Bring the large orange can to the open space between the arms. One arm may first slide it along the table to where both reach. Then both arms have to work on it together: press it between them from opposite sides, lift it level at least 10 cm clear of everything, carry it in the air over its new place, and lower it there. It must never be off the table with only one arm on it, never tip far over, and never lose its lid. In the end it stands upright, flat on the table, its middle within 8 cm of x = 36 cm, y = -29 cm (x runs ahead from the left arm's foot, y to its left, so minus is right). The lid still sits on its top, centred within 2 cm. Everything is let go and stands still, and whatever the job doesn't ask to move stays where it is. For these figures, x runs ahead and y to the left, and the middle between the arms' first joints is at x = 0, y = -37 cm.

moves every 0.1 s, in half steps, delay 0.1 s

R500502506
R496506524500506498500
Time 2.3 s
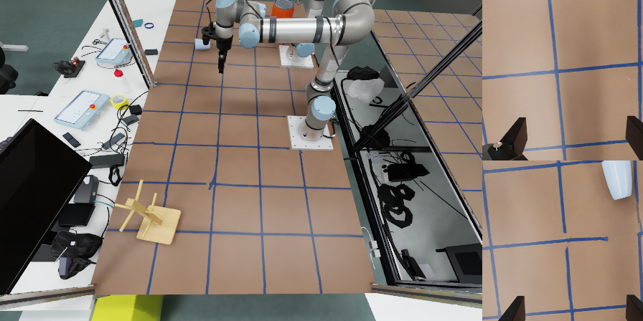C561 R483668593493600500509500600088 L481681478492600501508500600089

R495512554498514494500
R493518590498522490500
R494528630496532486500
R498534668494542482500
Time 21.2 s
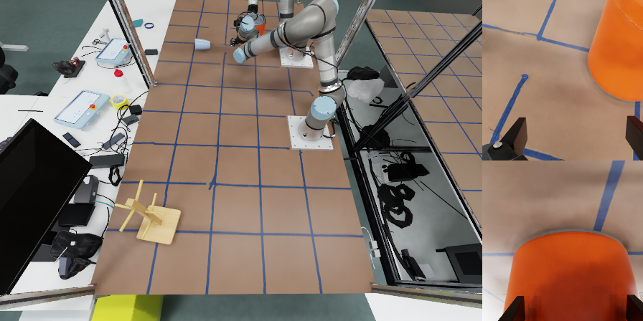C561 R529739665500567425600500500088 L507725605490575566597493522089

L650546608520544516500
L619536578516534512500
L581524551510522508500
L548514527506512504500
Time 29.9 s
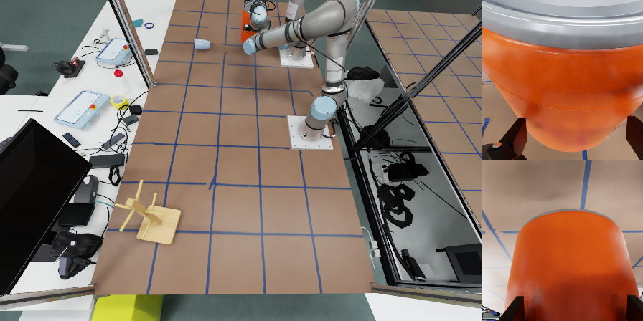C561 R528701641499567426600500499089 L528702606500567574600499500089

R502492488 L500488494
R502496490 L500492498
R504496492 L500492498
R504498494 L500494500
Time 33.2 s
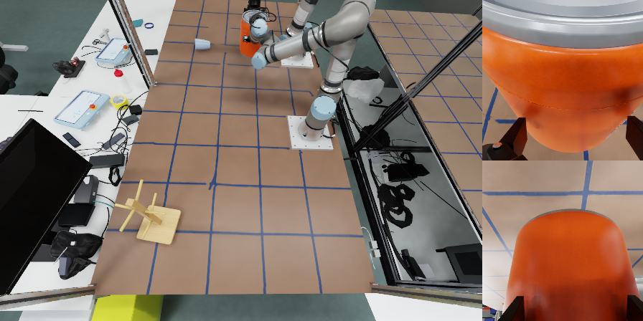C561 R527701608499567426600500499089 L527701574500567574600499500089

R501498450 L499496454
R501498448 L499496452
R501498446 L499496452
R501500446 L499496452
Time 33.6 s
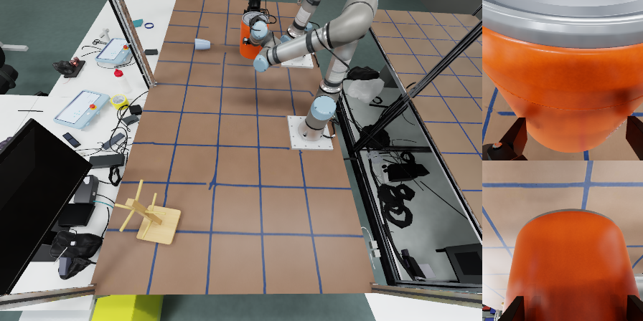C561 R527701603499567426600500499089 L527701568500567574600499500089

R501500446 L499496452
R503500452 L501494458
R503500452 L501494458
R503498452 L501494456
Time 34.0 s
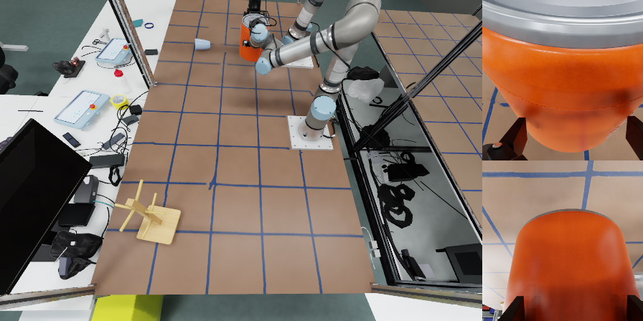C561 R527701596499567426600500499089 L527701562500567574600499500089

R501498450 L499494454
R501498448 L499494454
R501500448 L499496452
R501500448 L499496452
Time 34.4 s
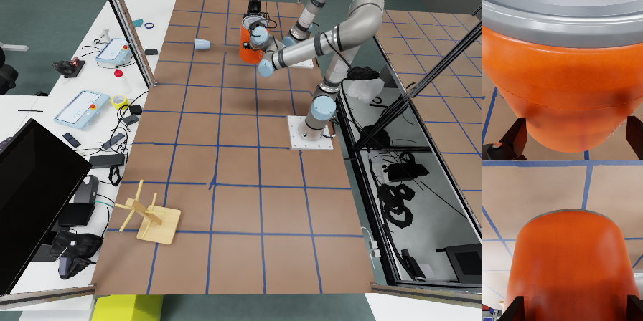C561 R526700591499567426600500499089 L526701556500567574600499500089

R501500448 L499496452
R501500454 L499496458
R501500454 L499496458
R501500452 L499496458
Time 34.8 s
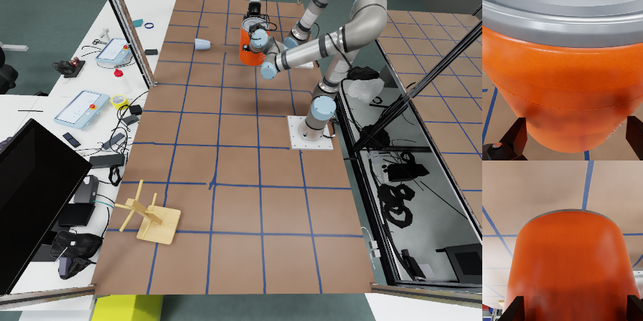C561 R526701586499567426600500499089 L526701551500567574600499500089

R501500450 L499496456
R501498450 L499496454
R503498448 L499494452
R503498448 L501494452
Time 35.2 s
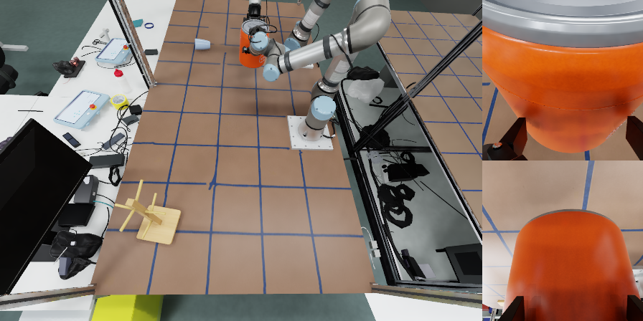C561 R526701580499567426600500499089 L526701545500567574600499500089

R503500446 L499496452
R501500454 L499496458
R501500454 L499496458
R501500454 L499496458
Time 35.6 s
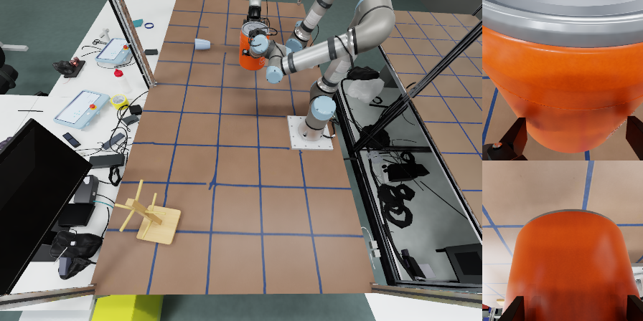C561 R526701575499567426600500499089 L526701540500567574600499500089

R501500452 L499496456
R501500450 L499496454
R501500448 L499496452
R501500448 L499496452
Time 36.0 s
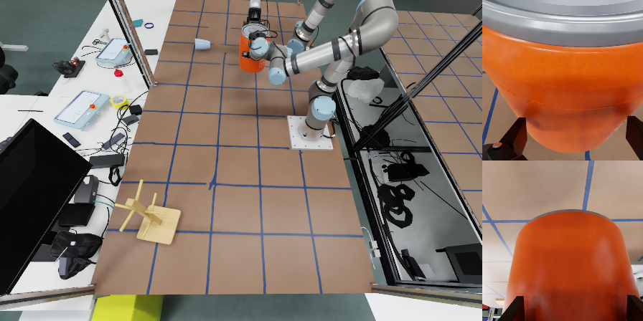C561 R526701568499567426600500499089 L526701534500567574600499500089

R501500446 L499496452
R501500454 L499496458
R501500454 L499496458
R501500452 L499496458
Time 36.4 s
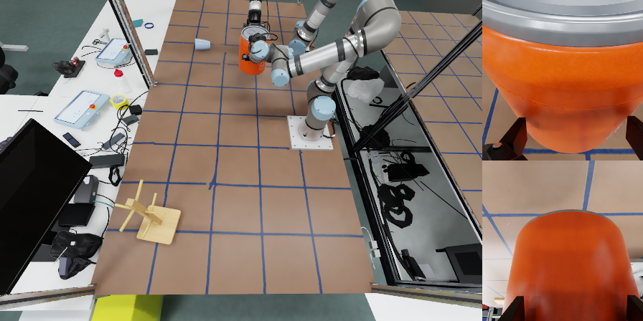C561 R526700563499567426600500499089 L526701528500567574600499500089

R501500450 L499496456
R501500448 L499496454
R501500448 L499496452
R501500448 L499496452
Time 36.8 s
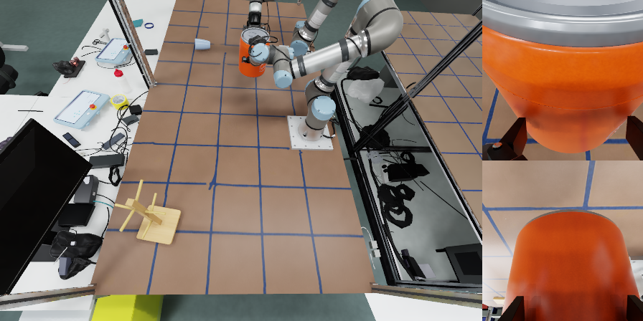C561 R526700558499567426600500499089 L525701523500567574600499500089

R501500448 L499498452
R501500454 L499498458
R501502454 L499498458
R501502454 L499498458
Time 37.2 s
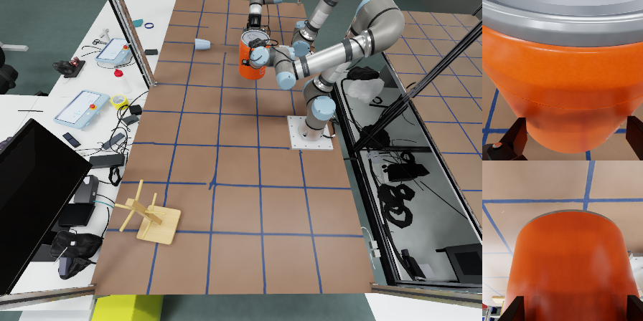C561 R525700552499567426600500499089 L525701517500567574600499500089

R499502452 L499498456
R499500450 L499498454
R499500448 L497496452
R499500448 L497496452
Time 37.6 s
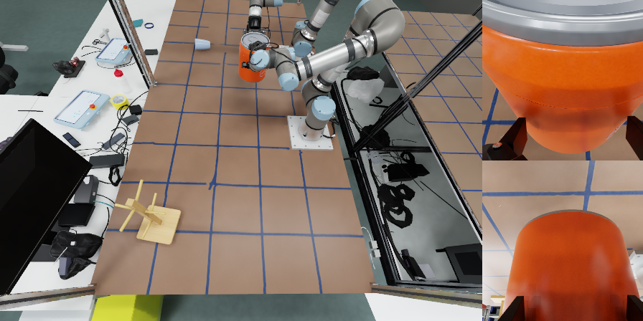C561 R525701547499567426600500499089 L525701512501567574600499500089

R499500448 L497496452
R499500454 L497496458
R501504454 L499500458
R499506454 L499502458
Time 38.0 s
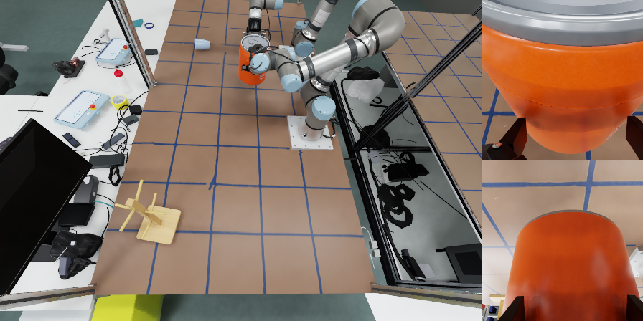C561 R525701540499567426600500499089 L525701506501567574600499500089

R499508452 L497506456
R499510452 L497508456
R499516454 L497514458
R499524456 L499520462
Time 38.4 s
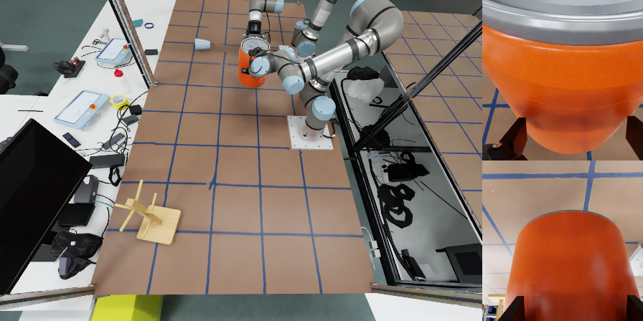C561 R525701536499567426600500499089 L525702501500567574600499500089

R501530460 L499526464
R501532462 L500530466
R502538468 L500536472
R502540474 L500540478
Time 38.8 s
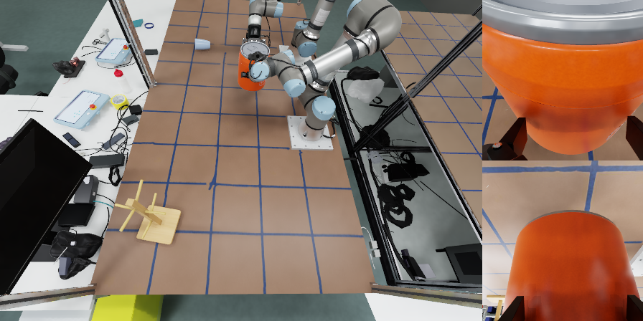C561 R525705531499567426600500499089 L525705496500567574600500500089

R502544478 L500544482
R502546482 L500544486
R502548486 L500546492
R502548490 L500546496
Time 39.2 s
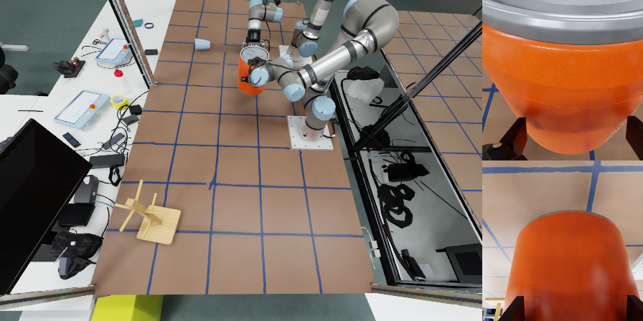C561 R525710528499567426600500499089 L525710494500567574600499500089

R502550494 L500548498
R502550496 L500548500
R502550498 L500548502
R502548498 L500546502
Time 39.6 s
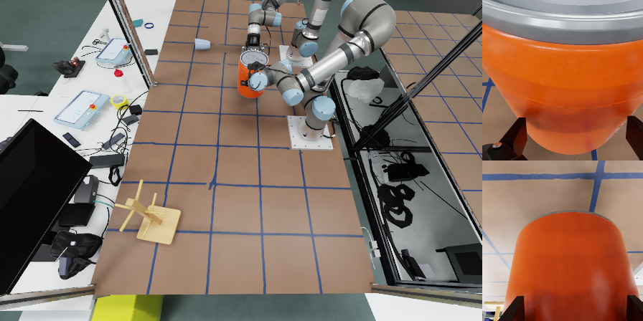C561 R525715528499567426600500499089 L524715493500567574600499500089

R502544498 L500542502
R502540498 L500538502
R502538498 L500536502
R502534498 L500532502
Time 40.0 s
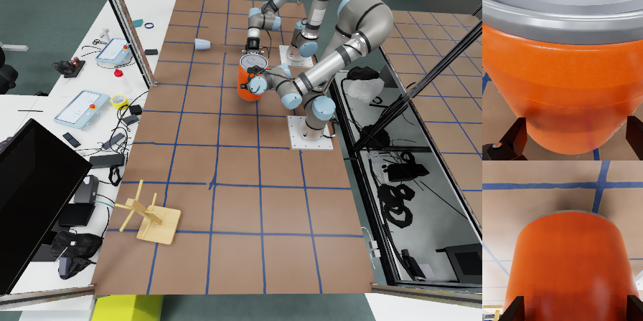C561 R525721528499567426600500499089 L525721493500567574600499500089

R502532498 L500530502
R502528498 L500526502
R502526498 L500524502
R502524498 L500522502
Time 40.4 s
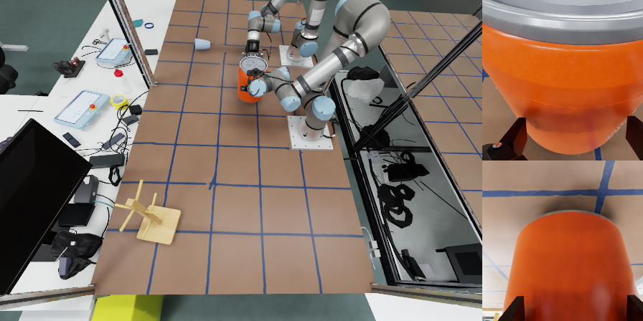C561 R525725528499567426600500499089 L525725493500567574600499500089

R502522498 L500520502
R502520498 L500518502
R500518498 L500516502
R500516498 L500514502
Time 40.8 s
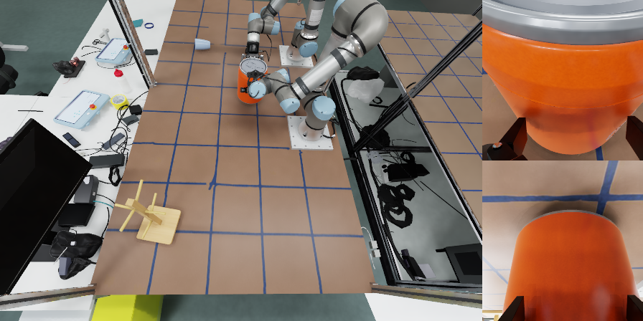C561 R525727528499567426600500499089 L525727493500567574600499500089

R500514498 L500512502
R502514498 L500510502
R502512498 L500510502
R502510498 L500508502
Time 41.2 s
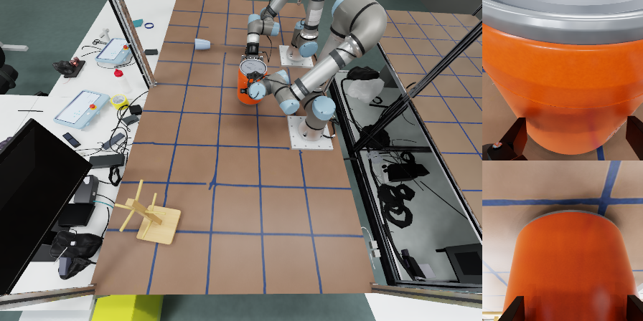C561 R525728528499567426600500499089 L525729493500567574600499500089

R502510498 L500508502
R502510498 L500508502
R502510498 L500508502
R502510498 L500508502
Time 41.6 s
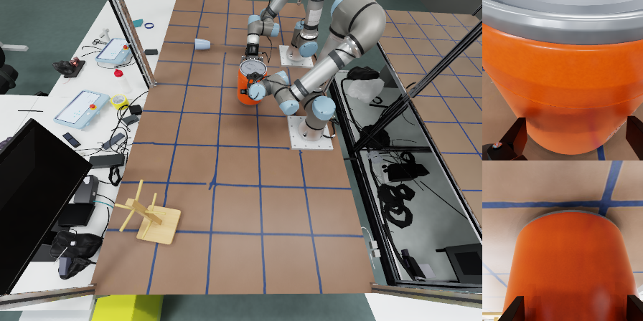C561 R525730528499567426600500499089 L525730493500567574600499500089

R502510498 L500508502
R500508498 L500506502
R500508500 L500506502
R500508500 L500506502
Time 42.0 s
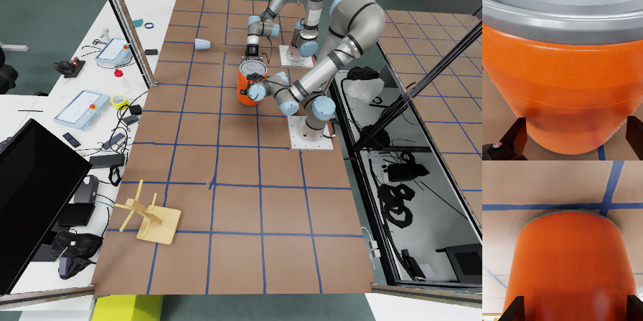C561 R525730528499567426600500499089 L525731493500567574600499500089

R502508500 L500506502
R502508500 L500506502
R500506500
R500504500
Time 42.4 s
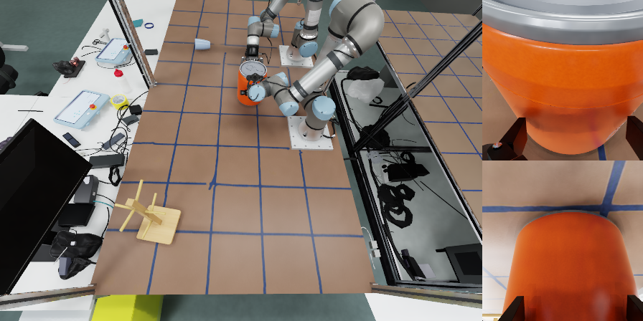C561 R525731528499567426600500499089 L525732493500567574600499500089

R500504500
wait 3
R502504502 L500500498
R502504506 L500500496
R502498514 L500494486
R500490524 L500486478
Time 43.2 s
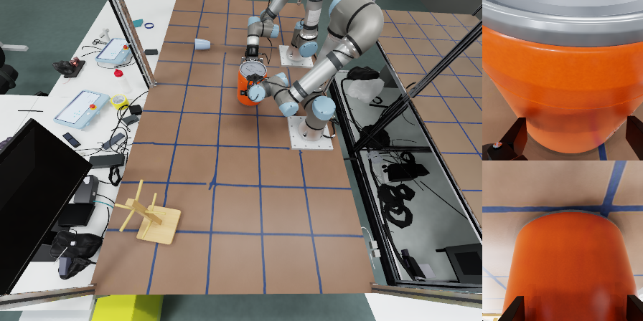C561 R525732528500567426600500499088 L525732493500567574600500500089

R499464544 L499462456
R497440564 L499440438
R497416576 L499416426
R497398582 L501398418
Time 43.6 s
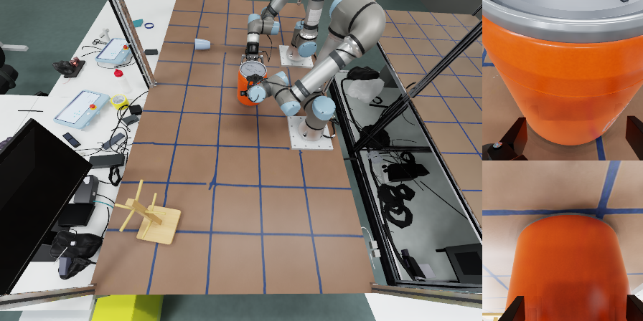C561 R525727533500567426600499500088 L524727488500567575600499500089

R497416564 L501416436
R499438544 L501438456
R498464526 L502464476
R498480514 L502482488
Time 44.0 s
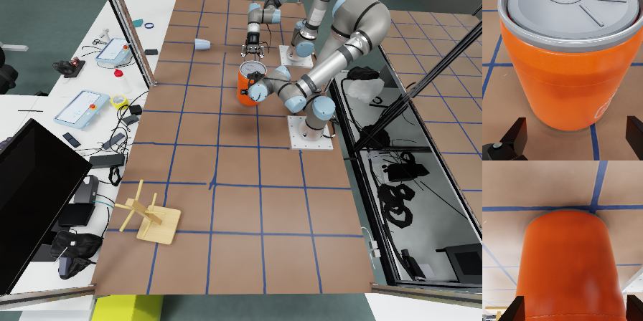C561 R525719540500567426600499500088 L524718481500567575600499500089

R498490506 L500492496
R496494504
R496496502 L500506502
L500508504
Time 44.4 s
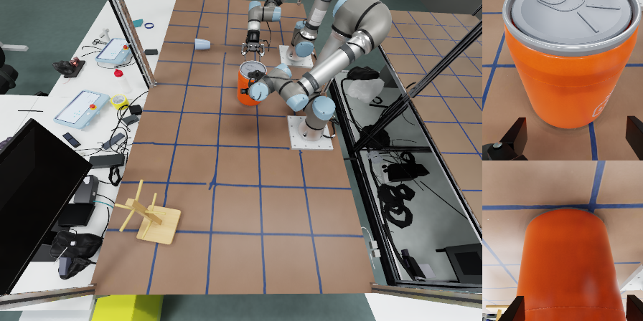C561 R525717541500567426600499500088 L525716479500567575600500500089

L500508504
L500508504
L500504504
hold
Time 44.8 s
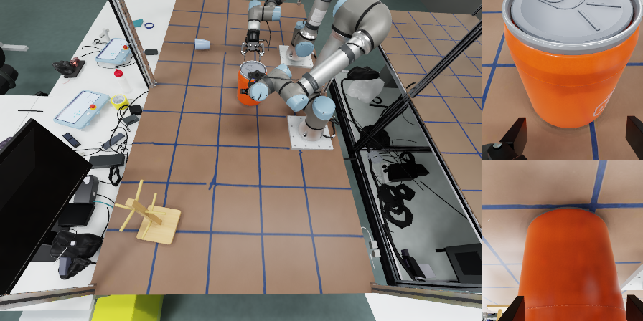C561 R525716541500567426600500500088 L525716479500567574600500500089

hold
hold
hold
hold
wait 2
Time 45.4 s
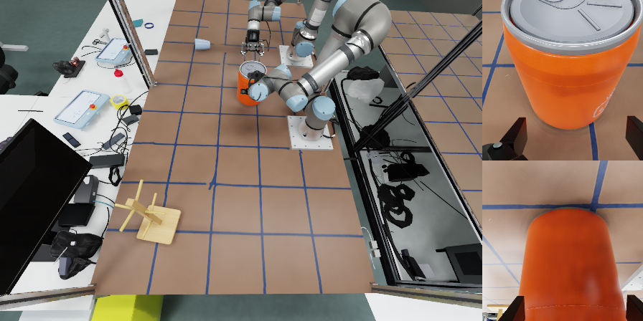C561 R525717541500567426600500499088 L525717480500566575600499500089

hold
hold
hold
hold
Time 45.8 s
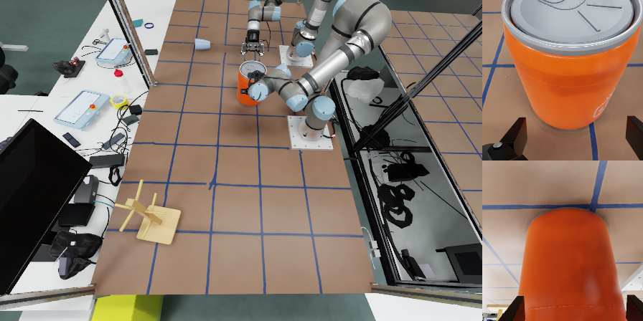C561 R525717541500567426600500500088 L525716480500566575600500500089

hold
hold
hold
hold
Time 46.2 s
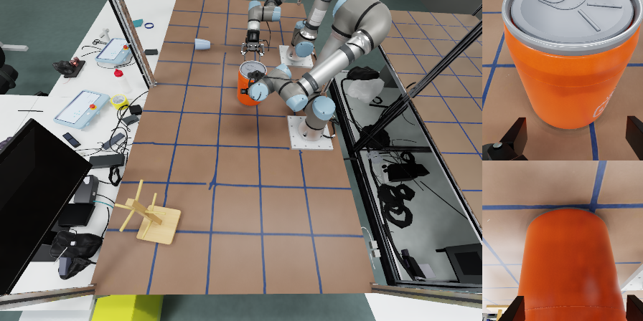C561 R525717541500567426600500500088 L525716480500567575600500500089

hold
hold
hold
hold
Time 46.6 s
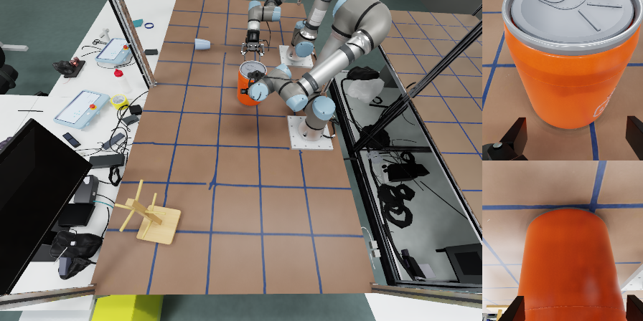C561 R525717541500567426600500500088 L524716480500567575600500500089

done
